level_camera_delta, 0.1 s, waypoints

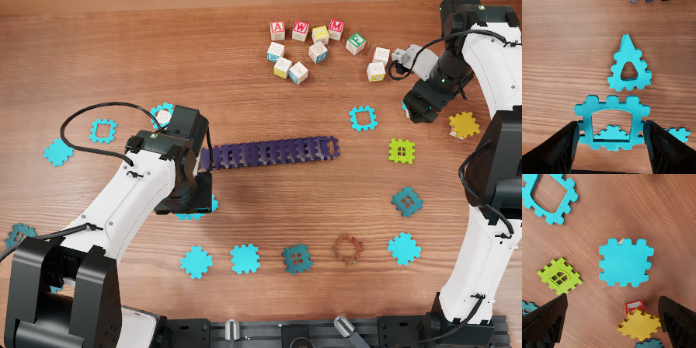R 307 804 407, 0 100 0, 69 1 72, 81. L -159 811 204, -3 100 -4, 100 3 3, 52. Camera 887, -3 95 31, 100 3 0

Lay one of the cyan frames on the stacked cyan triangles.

R500500501500500500499 L514510502502495502496
